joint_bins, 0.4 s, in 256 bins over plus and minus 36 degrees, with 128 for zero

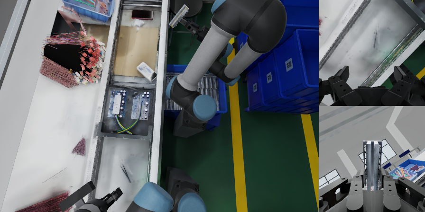R joints -300 -56 143 -216 25 -11, 176 -632 977, 92 -22 33, 0 -83 -56, 27. L joints -205 -118 116 -89 -90 18, 327 217 1013, 1 0 -100, -68 -73 -1, 85. Camera 175 10 1648, 5 -26 -97, -98 -19 0

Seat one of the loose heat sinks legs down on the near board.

137 108 116 129 197 130 45 128 128 128 128 128 128 255
